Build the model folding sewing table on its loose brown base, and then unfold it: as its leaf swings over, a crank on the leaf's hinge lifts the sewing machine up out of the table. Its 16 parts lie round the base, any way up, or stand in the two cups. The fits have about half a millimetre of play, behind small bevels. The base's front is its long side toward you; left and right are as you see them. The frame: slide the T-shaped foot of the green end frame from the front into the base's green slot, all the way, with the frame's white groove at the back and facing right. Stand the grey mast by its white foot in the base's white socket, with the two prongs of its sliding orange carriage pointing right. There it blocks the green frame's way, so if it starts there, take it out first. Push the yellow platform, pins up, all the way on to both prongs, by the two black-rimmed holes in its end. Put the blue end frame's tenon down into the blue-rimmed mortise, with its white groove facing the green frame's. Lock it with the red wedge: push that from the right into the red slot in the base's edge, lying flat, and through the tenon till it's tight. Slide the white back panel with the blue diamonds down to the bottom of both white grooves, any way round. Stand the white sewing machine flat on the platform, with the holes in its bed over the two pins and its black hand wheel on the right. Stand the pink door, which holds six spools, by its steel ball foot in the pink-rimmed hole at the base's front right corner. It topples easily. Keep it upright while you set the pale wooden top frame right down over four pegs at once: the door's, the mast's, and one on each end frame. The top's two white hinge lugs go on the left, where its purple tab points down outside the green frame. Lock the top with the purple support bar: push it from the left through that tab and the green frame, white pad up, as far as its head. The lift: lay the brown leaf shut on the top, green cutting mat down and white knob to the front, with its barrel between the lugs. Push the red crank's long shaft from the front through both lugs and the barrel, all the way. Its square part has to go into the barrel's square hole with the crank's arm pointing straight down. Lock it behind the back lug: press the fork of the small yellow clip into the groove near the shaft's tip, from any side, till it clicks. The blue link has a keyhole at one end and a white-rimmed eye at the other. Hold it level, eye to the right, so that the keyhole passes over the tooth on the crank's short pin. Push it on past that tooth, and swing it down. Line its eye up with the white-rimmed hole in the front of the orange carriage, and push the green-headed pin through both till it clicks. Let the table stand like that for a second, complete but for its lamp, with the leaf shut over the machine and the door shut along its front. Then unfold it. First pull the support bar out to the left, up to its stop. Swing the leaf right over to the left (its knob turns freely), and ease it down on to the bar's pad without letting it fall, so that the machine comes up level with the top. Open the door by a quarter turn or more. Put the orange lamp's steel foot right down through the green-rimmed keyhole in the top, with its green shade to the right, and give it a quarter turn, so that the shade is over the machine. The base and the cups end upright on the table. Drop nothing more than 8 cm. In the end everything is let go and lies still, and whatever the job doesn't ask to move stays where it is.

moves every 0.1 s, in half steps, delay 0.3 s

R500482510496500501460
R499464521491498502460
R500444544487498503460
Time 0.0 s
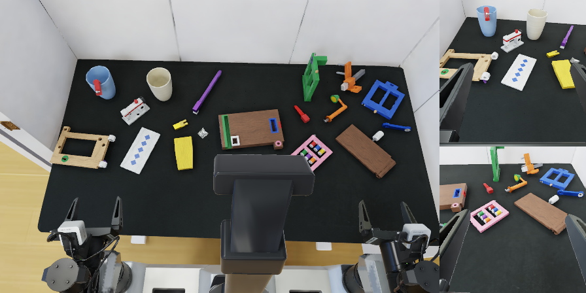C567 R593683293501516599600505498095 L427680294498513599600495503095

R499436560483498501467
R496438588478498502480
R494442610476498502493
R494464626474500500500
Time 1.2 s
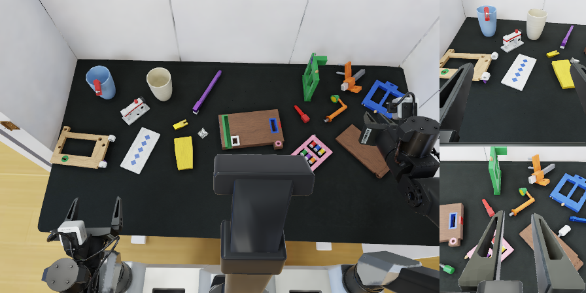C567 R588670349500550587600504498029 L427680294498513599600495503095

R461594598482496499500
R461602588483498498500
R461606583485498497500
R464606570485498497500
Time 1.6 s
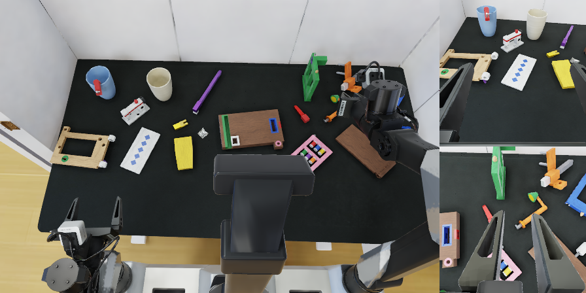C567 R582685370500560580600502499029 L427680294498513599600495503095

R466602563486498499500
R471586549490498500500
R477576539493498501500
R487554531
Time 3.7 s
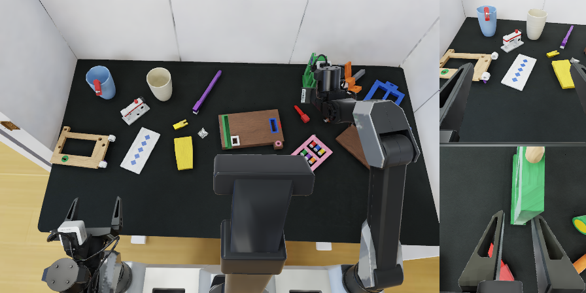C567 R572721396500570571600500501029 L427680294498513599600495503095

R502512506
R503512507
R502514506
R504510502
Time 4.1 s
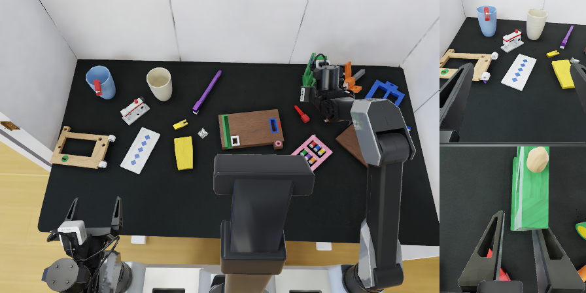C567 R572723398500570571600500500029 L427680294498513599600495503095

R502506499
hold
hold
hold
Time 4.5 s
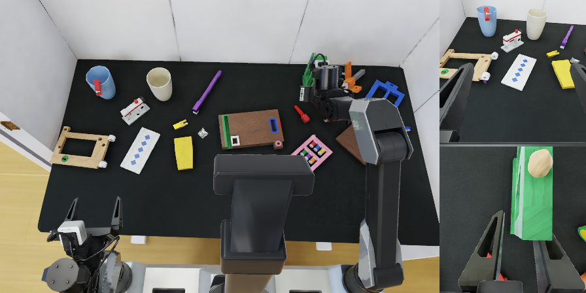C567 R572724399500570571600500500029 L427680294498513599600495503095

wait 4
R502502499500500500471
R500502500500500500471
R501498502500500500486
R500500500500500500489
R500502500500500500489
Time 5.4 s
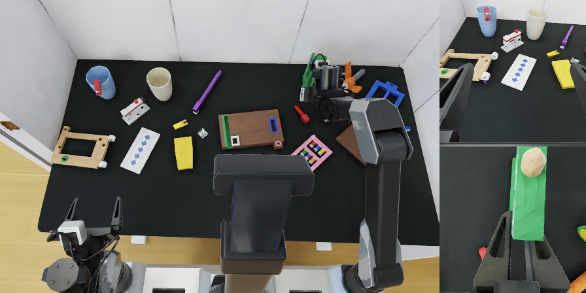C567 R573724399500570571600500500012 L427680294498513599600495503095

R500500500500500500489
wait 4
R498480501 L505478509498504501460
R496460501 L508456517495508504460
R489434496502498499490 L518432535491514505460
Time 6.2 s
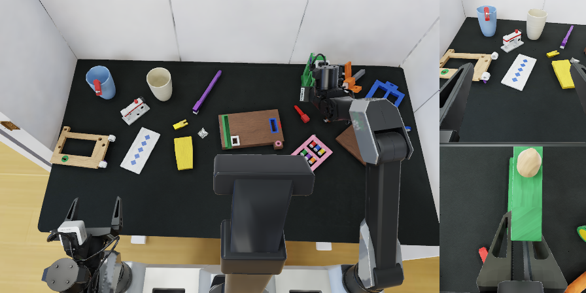C567 R573724399500570571600500500012 L427680294498513599600495503095

R482408499507494499490 L523422551488518504468
R446396490510480497490 L532418575485522507481
R413400478511468494490 L543418591483526508493
R389410461512460493490 L551432605482524509500
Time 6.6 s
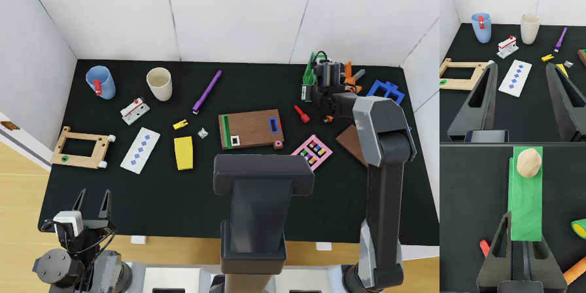C567 R571714397499572570600498504012 L430665301507517598600498493034

R383414453512458493490 L559448612483524511500
R385416444514456492490 L586466613485532510500
R387418437514454492490 L579478616485524510500
R395414431515456493490 L592494611486524511500
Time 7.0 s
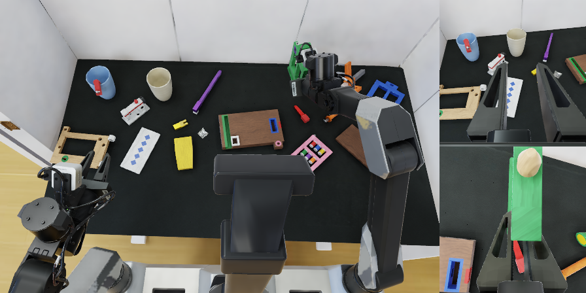C567 R551699390485568572595489530012 L440651320522525594597504476030

R400412424518456493490 L595504608486522511500
R412412422519458495490 L609520600486524511500
R422416419516460495490 L611528596489524512500
R441426427513468497490 L618540585489524512500
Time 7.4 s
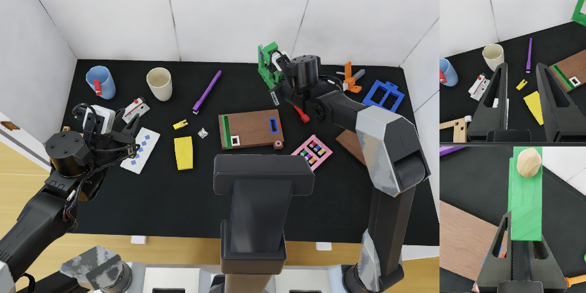C567 R533686378469563571582479554012 L455647338533532589593507463030

R451434437512472498490 L618546579490522510500
R468448454512480498490 L614552568493520511500
R475462463508484501490 L607554560493516511500
R488476479504492502490 L589552549493512508500
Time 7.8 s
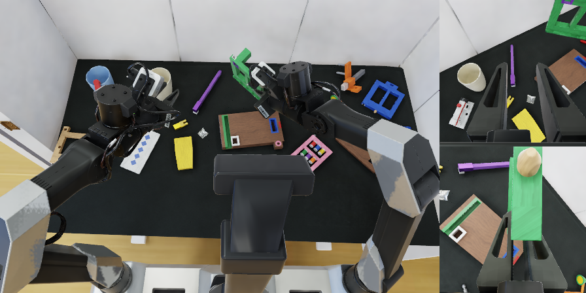C567 R521673365455559567565470569012 L476651354544539581585511449030

R495484491 L575548542497510505500
R499490498 L552540533497508503500
R499490498 L537528527
R497490500 L520516515
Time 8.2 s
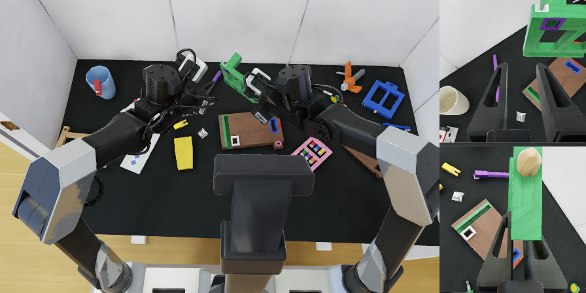C567 R518670360451558565560468573012 L494660364549543576579514441030

R497490500 L511506507
R497490500 L504500502
R500492500 L501496502
R500496500
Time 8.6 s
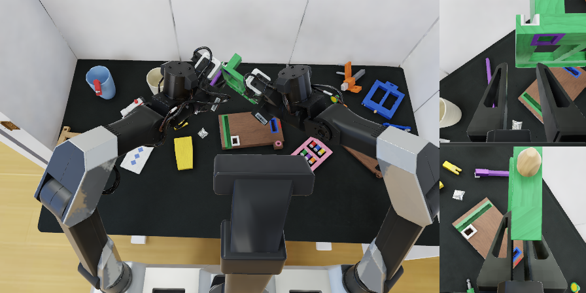C567 R518669360451558565560468573012 L497663367550544575579514440030

hold
hold
hold
hold
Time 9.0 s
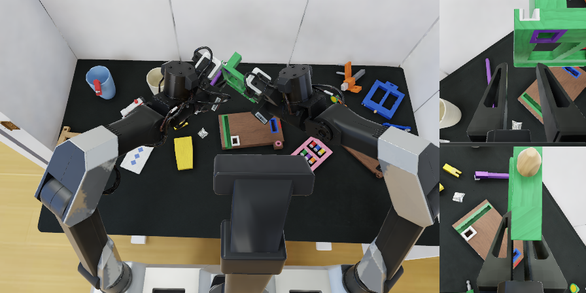C567 R518668360451557566560468573012 L497663367550544575579514440030

L508506514498500501500
L513512526
L512518524498498501500
L511522517
L510516515
L510512515
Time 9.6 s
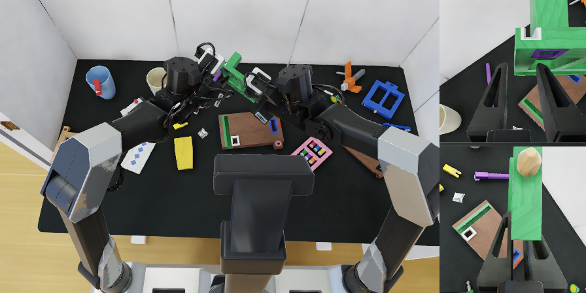C567 R518668360451557566561468573012 L500663370550543575579514440030

L508512514
L506510511
L504510512
L504510512
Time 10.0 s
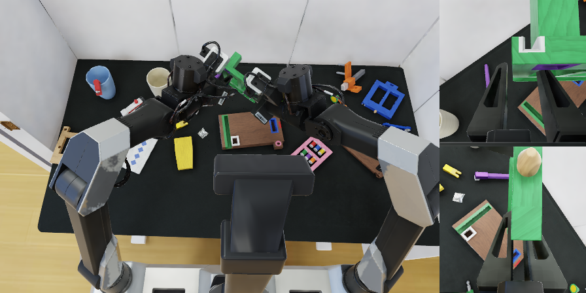C567 R518668360451557566561468573012 L502665373550544575579514440030

L504510512
L501508507
L498506504
L497504503
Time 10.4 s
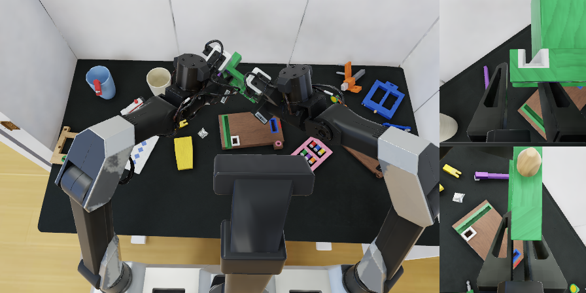C567 R518668360451557566561468573012 L503666374550544575579514440030

L498504501
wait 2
L498502501498500501470
L498502501498500501470
L498500501500500500484
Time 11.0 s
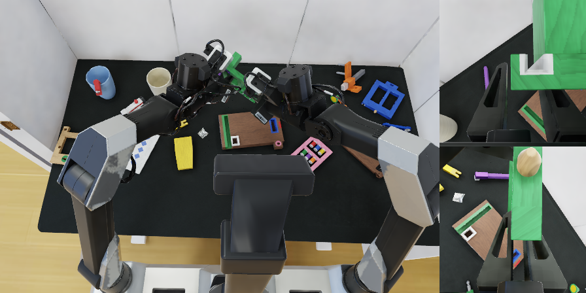C567 R518668360451557566561468573012 L503666375550544575579514440023

L500502500500500500484
L497502500500500500483
hold
hold
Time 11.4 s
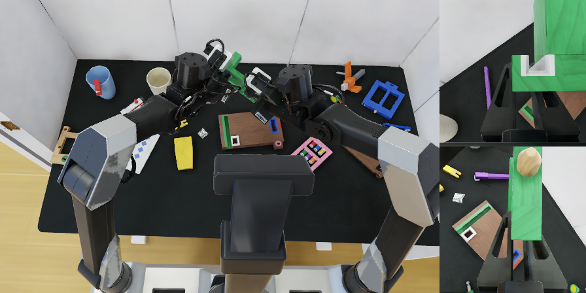C567 R518668360451557566561468573012 L503666375550544575579514440017

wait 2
R500500500500500500515
R500500500500500500515
R500500500500500500512
L506498498
L506496498
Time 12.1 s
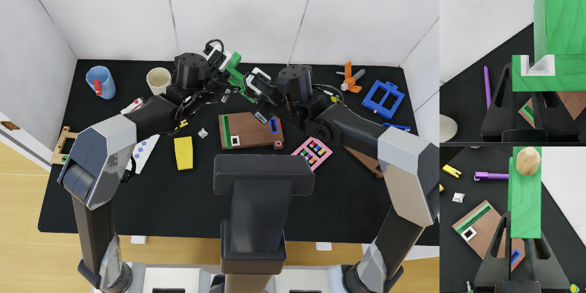C567 R518668360451557566561468573025 L502667375549544575579514440017

L504498499
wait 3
R513486484
R526472469
R528466465
R523470468
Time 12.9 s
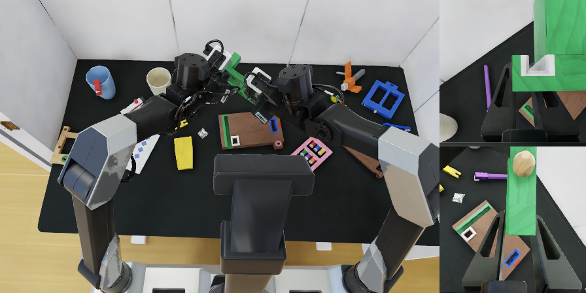C567 R519667358451557566560468573026 L503667375549545575579514440017

R515488480
R505500491
R502506496
R500506497
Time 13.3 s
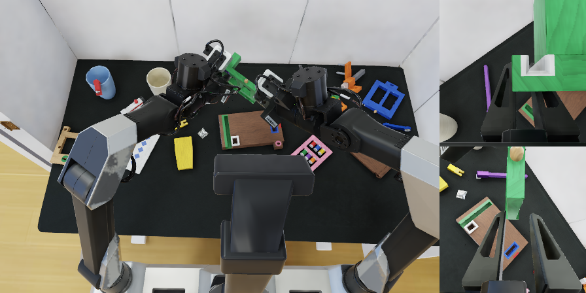C567 R523661354450555566561468573026 L503667375549545575579514440017

R502504499
hold
hold
hold
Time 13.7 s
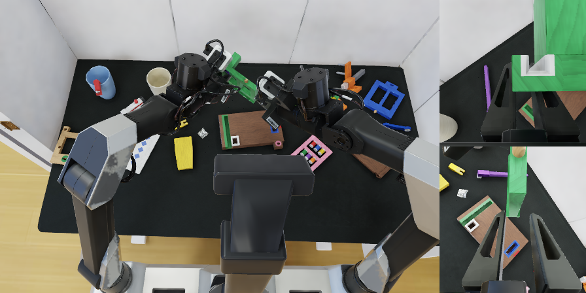C567 R523662353450556566560468573026 L503667375549544575579514440017

hold
R500500500500500500474 L486502496503502510490
R500500500500500500474 L475504492508502519490
R500500500500500500488 L461510462507504528490
L454516434503508536490
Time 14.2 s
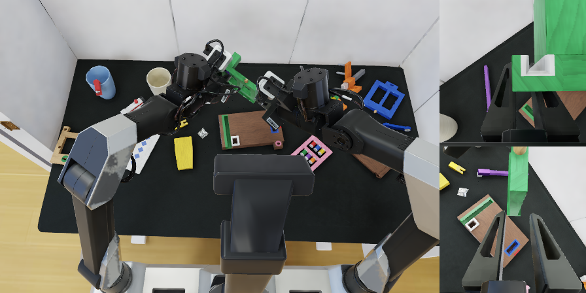C567 R523662353450556566560468573013 L503667375549544575578517439017

R492520509497496497500 L481552415490520532490
R482538519493490495500 L511586409478532523490
R473572530487482493500 L525616413469538520490
R472592538482478491500 L526626417465538518490
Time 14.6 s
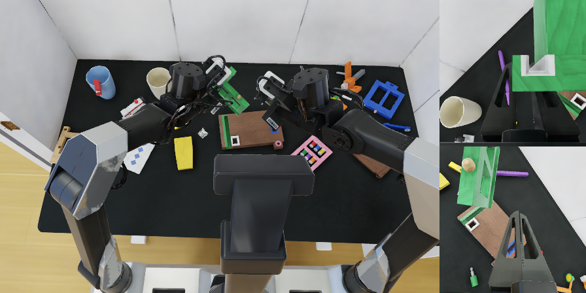C567 R522663353450557565560468573000 L496671365544553573568534435017

R477618542480474491500 L525628423463538512490
R480630542477474493500 L525632423462540507490
R490640539476478496500 L521634437464538503490
R496640534479480499500 L519632451466538496490
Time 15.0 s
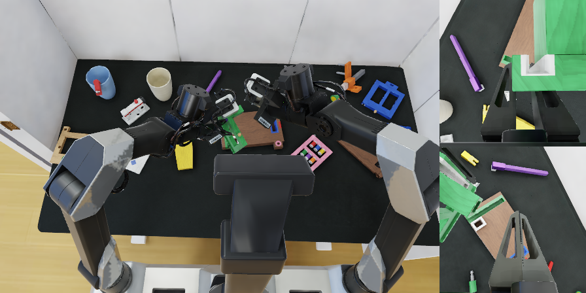C567 R515682360442567547542476587000 L504696347557571542539521410017

R504634525481482502500 L512614490475530492490
R508626519483486504500 L504598520484520490490
R511606514487490506500 L497562538491508492490
R512590511489490506500 L493536539495502497490
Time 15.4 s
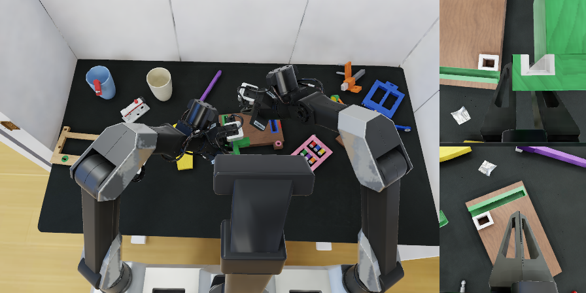C567 R514706364436572528529488595000 L509715339567573514515505401017

R511566507493492503500 L495514522
R509548505494496502500 L496508508
R504520505 L496506498
R502504506 L497504497
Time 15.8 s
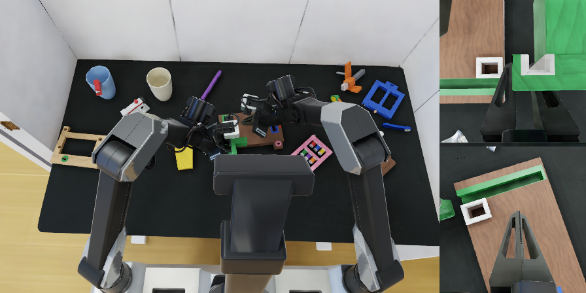C567 R516725366433572517523498597000 L509722346571570509512502401017

R499494506 L497502497
R499494506 L497502497
R498494504
R500496503
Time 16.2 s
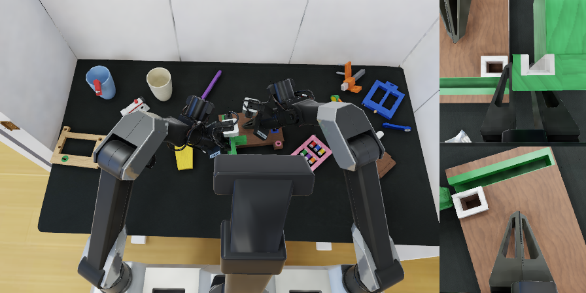C567 R516728366433572515522500597000 L508723346570570509512501401017

R500496503
hold
hold
hold
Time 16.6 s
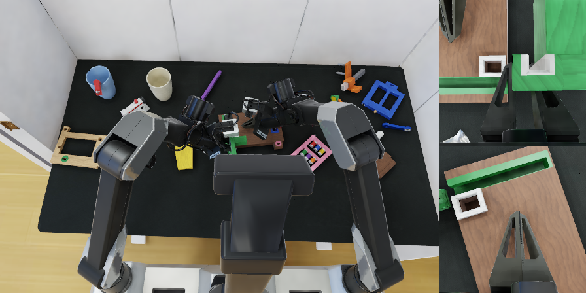C567 R516728366432572516522500598000 L508723346570571509512501401017

R503508500 L497502503
R504514499 L495502504
R504518499 L497502505
R503516497 L498502504
R502516496
R500516497
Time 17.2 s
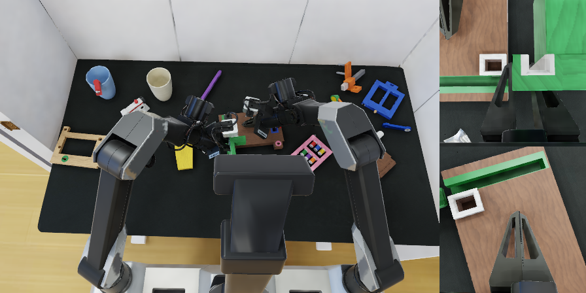C567 R516728367432571517522498598000 L508723346570571508511500401017

R500518497
R500520497
R500516497
R500510497
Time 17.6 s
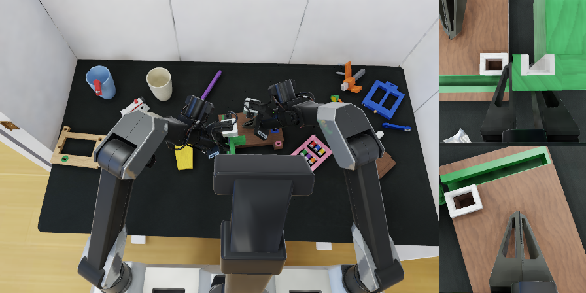C567 R517730367432571517522498598000 L508724346570571508511500401017

R500506497
R500506497
R502506499
R502506499
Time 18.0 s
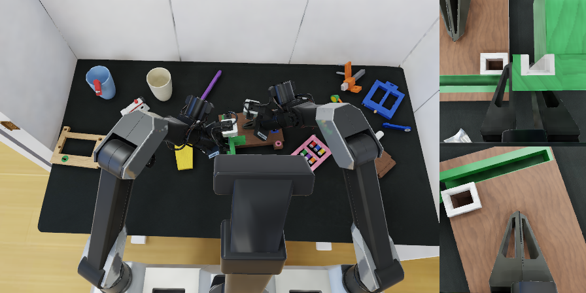C567 R517731367431571517522498598000 L508724346570571508511500401017

R502506499
R500506497
R500504497
R500504497
R500504497
R500504497
R500504497
hold
R502504499
hold
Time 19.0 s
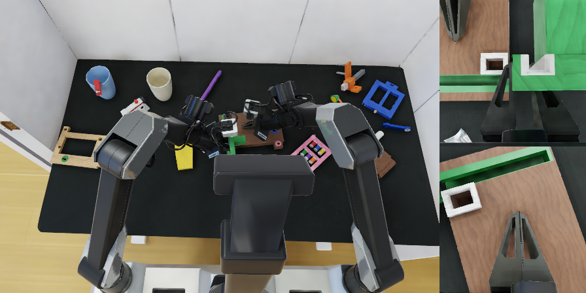C567 R516731367431571517522498598000 L508723346570571508511500401017

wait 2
L499500506
L499500511
L499500514
L499502514
L499502514
L499502514
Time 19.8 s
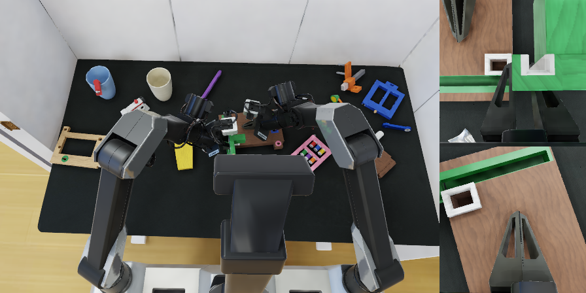C567 R516731367431571517522498598000 L508723348570570508511500401017

L499500508
hold
hold
hold
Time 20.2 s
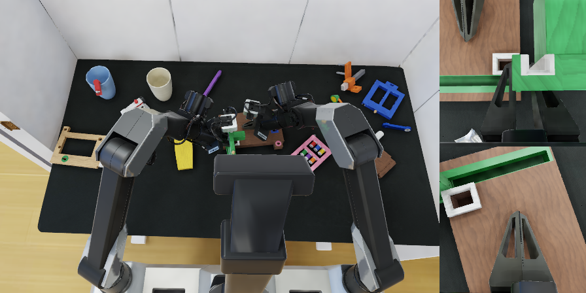C567 R516731367431571517522498598000 L507723350570571508511500401017

L498500520498500501514
L497500541
L494500559500500500496
L492506560500500500489
L490508564503498500494
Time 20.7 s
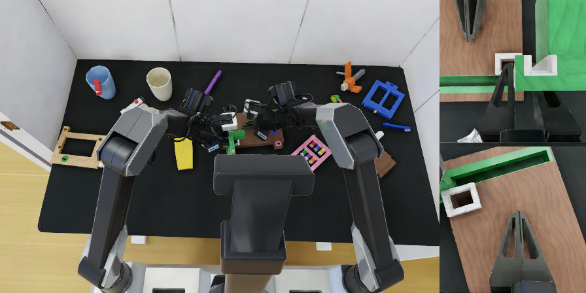C567 R516731367431571517522498598000 L507722354571571506510499401026

R499502496 L487506583508492501500
R499502493 L487504580508492501500
R499502493 L488502571511494501500
R499502493 L489502560511494501500
